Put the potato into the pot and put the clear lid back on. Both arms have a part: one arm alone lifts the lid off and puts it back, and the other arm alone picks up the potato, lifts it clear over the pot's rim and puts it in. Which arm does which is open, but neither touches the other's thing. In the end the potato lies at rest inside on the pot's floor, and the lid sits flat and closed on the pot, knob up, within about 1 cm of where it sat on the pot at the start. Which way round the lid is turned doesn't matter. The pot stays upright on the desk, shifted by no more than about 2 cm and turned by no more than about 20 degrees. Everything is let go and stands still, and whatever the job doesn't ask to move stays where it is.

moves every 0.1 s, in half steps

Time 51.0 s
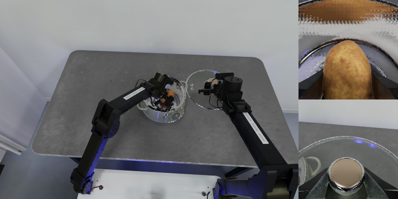C557 R576666382494548587600501507045 L529710393549580535557500418056

hold
hold
L500498502500500500522
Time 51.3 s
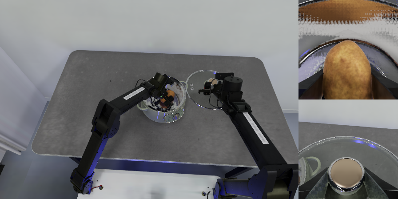C557 R576666382494548587600501507045 L529710393549580535557500418058

L500498500500500500522
L500500500500500500518
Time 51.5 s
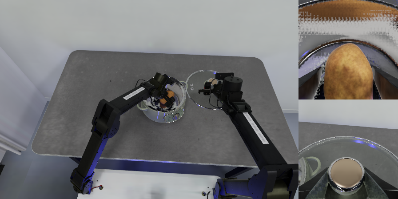C557 R576666382494548587600501507045 L530710393549580535557500418075

hold
hold
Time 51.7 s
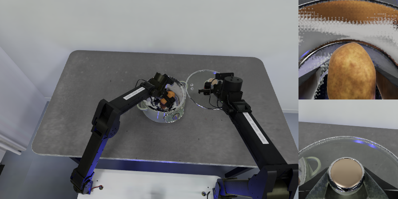C557 R576666382494548587600501507045 L530710393549580535557500418077

hold
hold
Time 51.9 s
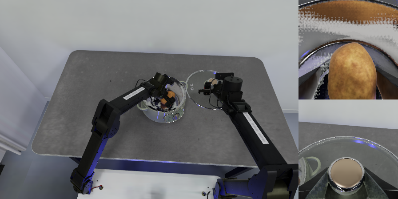C557 R576666382494548587600501507045 L530710393549580535557500418077

L494476496
L490454492
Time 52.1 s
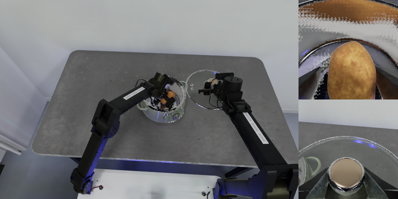C557 R576666382494548587600501507045 L529709393549580534557500418077

L481412487
L475384483
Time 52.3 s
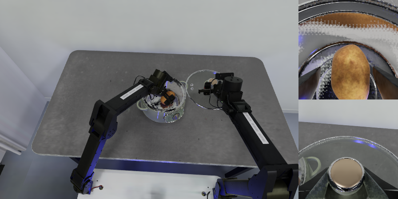C557 R576666382494548587600501507045 L528703392549580535558500418077

L449384470500494500510
L426396459498488500510
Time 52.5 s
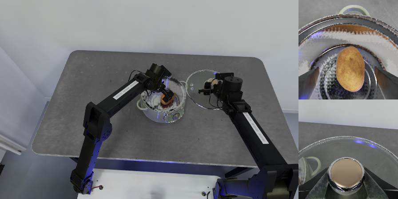C557 R576666382494548587600501507045 L525690390549579536558501419082

R478502497498496500490 L396436449498478502505
R458506496496490498490 L375468444498468502500
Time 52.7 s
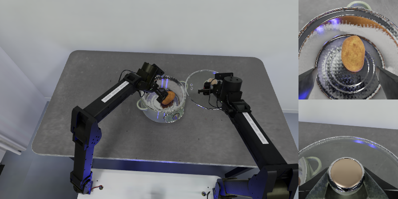C557 R574666382493548587600500508045 L512682383545580540565501424087

R428510493494482498490 L369482444500464500500
R409516490492478498490 L369478448502462498500
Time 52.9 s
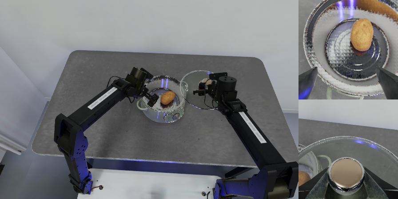C557 R566666382487549586599500515045 L499681377540580544574501432087

R391520487490474498490 L380478453502466498500
R383522485490472496490 L390480455502468498500
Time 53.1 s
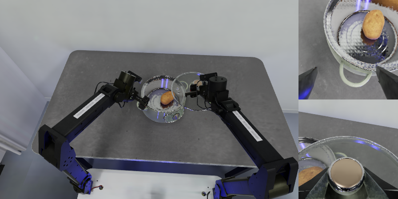C557 R555668381479552583597501524045 L487679372535580549580500441087

R381522485490472496490 L414486464502474500500
R381522485490472496490 L435490473502480500500
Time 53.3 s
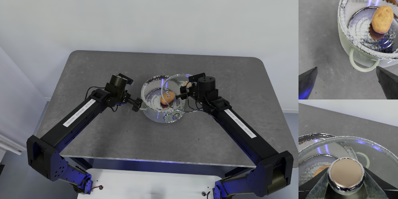C557 R545669380472553580595501532045 L481677369533579551584501446087

R397520487490476496490 L465496486500490500500
R413518488492480494490 L486498493
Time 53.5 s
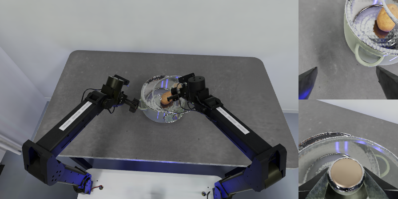C557 R534671379465555576591501541045 L477677368530579553586501449087

R442514491492486496490 L496498498
R458512492494490496490 L496498496
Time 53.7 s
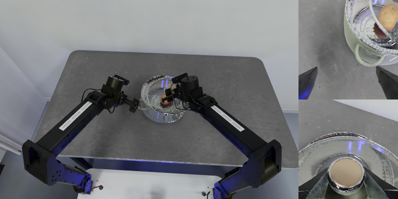C557 R526672378461557572589502546045 L477677368530579553586501450087

R482510495496496496490 L498498496
R496508496 L498498496
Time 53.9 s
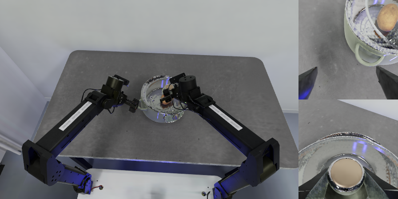C557 R524672378460558571588502548045 L477677368530579553586501450087

R502506496
R504506498
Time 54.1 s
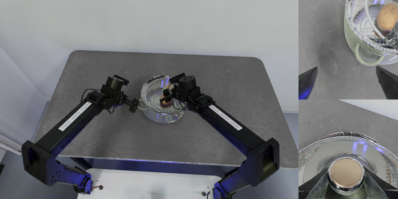C557 R524672378460558571588502548045 L477677368530579553586501450087

R504506498
R504506498
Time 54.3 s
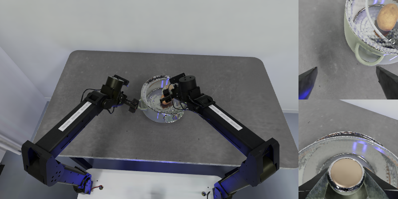C557 R525672377461558571588501548045 L477677368530579553586501450087

R502504498
hold
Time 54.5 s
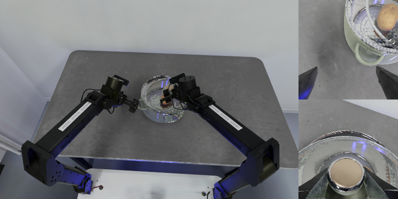C557 R525673377461559571588501547045 L477677368530579553586501450087

hold
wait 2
R494506510506500504490
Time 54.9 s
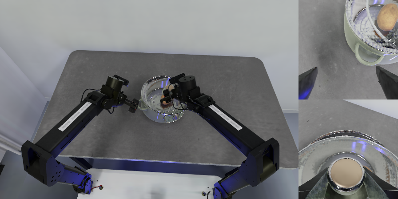C557 R525673378461558571588501547045 L477677367530579553586501450087

R491510522512500507490
R485510531518500509490
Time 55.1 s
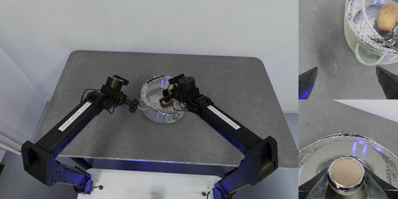C557 R524674380460555573588501547045 L477677367530579553586501450087

R485506533521500511490
R486496535523500513490
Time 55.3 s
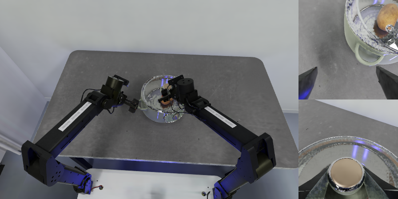C557 R522675383459549576588501547045 L477677367530579553586501450087

R486490535523500513490
R485492531519500511490
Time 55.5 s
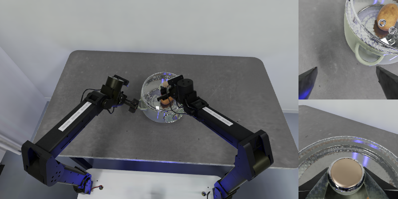C557 R521675386458543580588501547045 L477677367530579553586501450087

R485498525514500509490
R491508516508498506490
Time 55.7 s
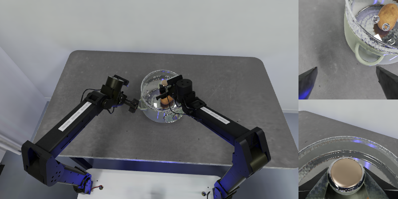C557 R520675388457540581588501547045 L477677367530579553586501450087

R494516508
R500516500
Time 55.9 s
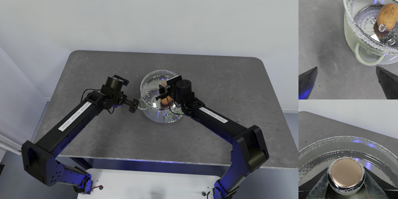C557 R520677388456539581588501547045 L477677367530579553586501450087

R502512494
R504506492
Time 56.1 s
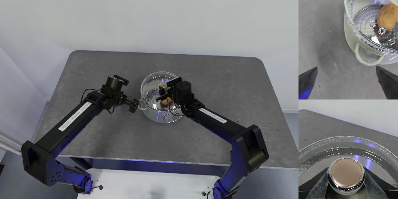C557 R520679388456540581588501547045 L477677367530579553586501450087

R506500490
R506496490502500500490
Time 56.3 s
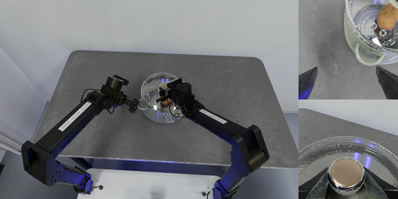C557 R520680387456540581588501547045 L477677367530579553586501450087

R506496490500500500490
R504504490494500498490
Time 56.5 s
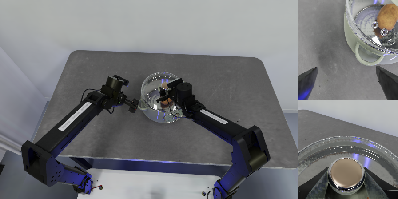C557 R521679387456539581588500547045 L477677367530579553586501450087

R504512492492500496490
R502518494488500495490
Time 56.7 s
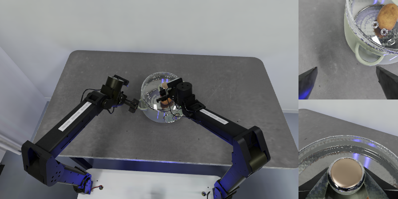C557 R521679387457540581588501547045 L477677367530579553586501450087

R502522494488500495490
R500526498488500495490
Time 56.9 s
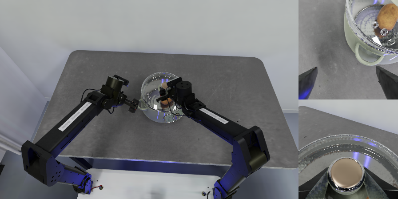C557 R521680387457543580588500547045 L477677367530579553586501450087

R500528498486500495490
R500528498488500495490
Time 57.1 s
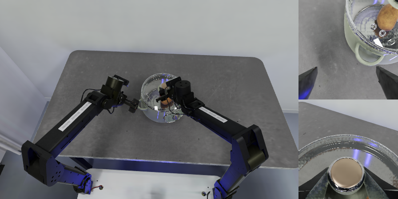C557 R520681387458545579588500547045 L477677367530579553586501450087

R500522498492498496490
R500518496494498498528
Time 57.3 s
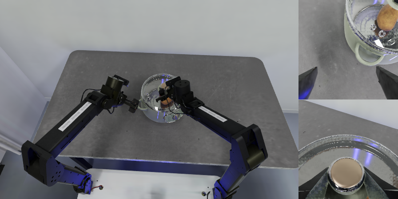C557 R520682388458546578588500547046 L477677367530579553586501450087

R500516496496500498528
R502518494496500498523
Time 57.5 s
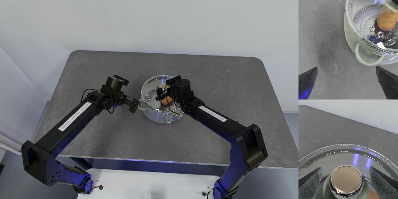C557 R520679389457543579588500547069 L477677367530579553586501450087

R503534488490500496505
R505538486488500495500
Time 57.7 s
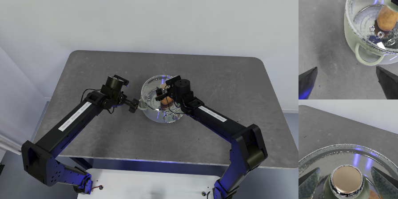C557 R520680388457544579588500547071 L477677367530579553586501450087

R505532488490500494500
R504522492492500496500
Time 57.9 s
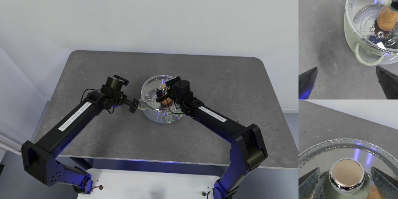C557 R520682387458546578588500547071 L477677367530579553586501450087

R502512496
R500508498
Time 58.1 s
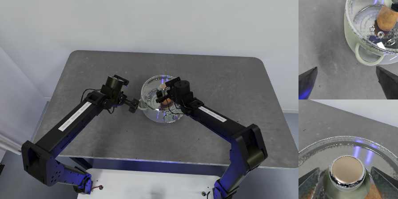C557 R520683387458548577588500547071 L477677367530579553586501450087

hold
hold
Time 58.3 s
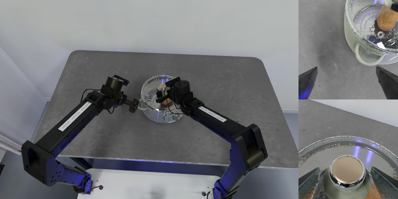C557 R520683387458548577588500547071 L477677367530579553586501450087

R509488484500500500516
R518472465500500500516
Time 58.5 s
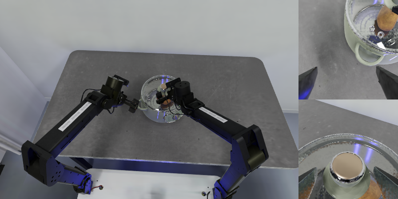C557 R521683386458549577588501547078 L477677367530579553586501450087

R529448445500500500509
R535434432
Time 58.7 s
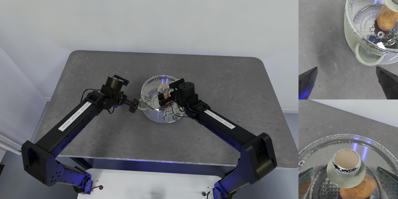C557 R524677379458548577588501547087 L477677367530579553586501450087

R531446439
R526462451
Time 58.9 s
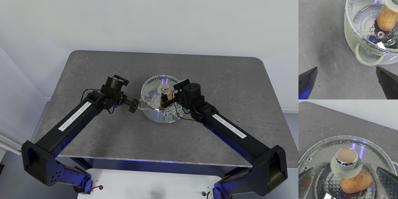C557 R527671374458548577588501548087 L477677367530579553586501450087

R515486471
R507494488
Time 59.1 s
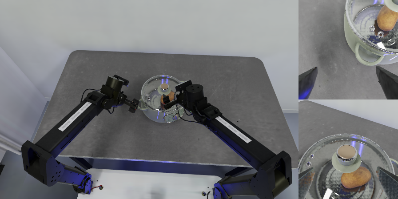C557 R528670372458548577588501548087 L477677367530579553586501450087

hold
R502496500
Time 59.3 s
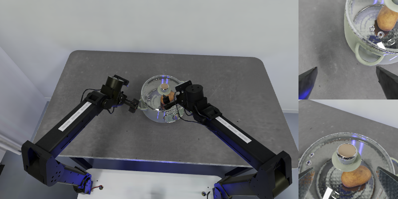C557 R528670371458549577588501548087 L477677367530579553586501450087

R502496500
R502494500
R502496500
hold
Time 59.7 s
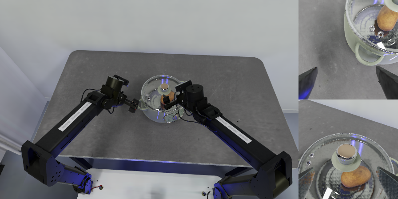C557 R528670371458549577588501548087 L477677367530579553586501450087

hold
hold
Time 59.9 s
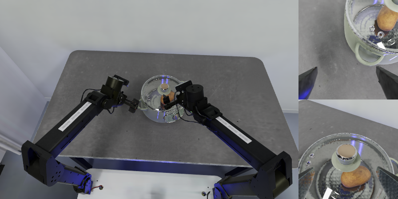C557 R528670371458548577588500548087 L477677367530579553586501450087

hold
hold
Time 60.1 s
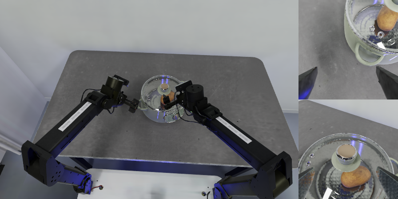C557 R528670371458548577588501548087 L477677367530579553586501450087

hold
hold
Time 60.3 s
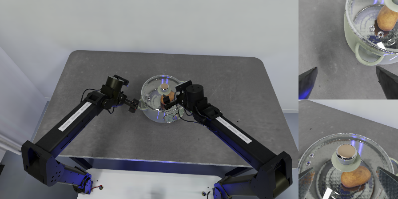C557 R528670371458548577588501548087 L477677367530579553586501450087

hold
hold
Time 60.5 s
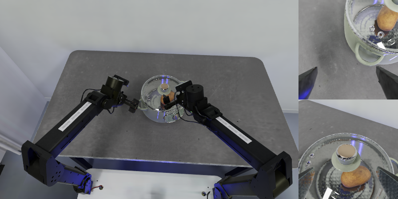C557 R528670371458548577588501548087 L477677367530579553586501450087

hold
hold
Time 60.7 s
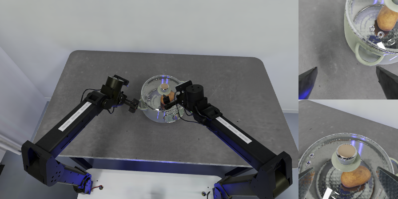C557 R528670371458548577588501548087 L477677367530579553586501450087

done
